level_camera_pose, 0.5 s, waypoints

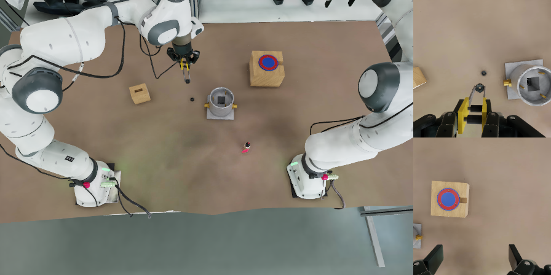R 517 651 808, 1 100 5, 100 -2 6, 87. L -90 847 678, 2 100 5, 99 -1 -14, 32. Camera 1160, 1 93 36, 100 -1 0
R629663452501600505600498506087 L478712419502600505599499486032

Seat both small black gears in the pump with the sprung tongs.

L496716418498600506600502492000
